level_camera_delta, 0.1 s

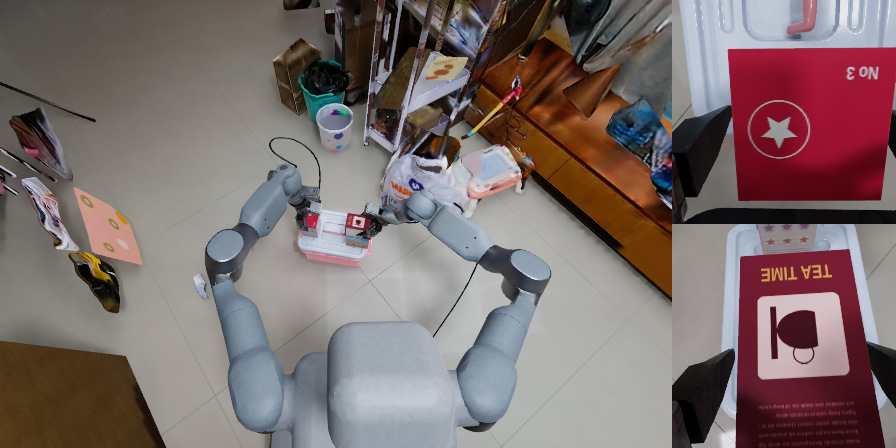R 73 1189 543, -63 77 12, 19 0 98, 81. L -121 1235 582, 17 98 -4, -19 0 -98, 86. Camera 1492, -1 91 42, 100 1 0

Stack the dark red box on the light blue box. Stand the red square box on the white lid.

R500498501501500501501 L500500500500500500501
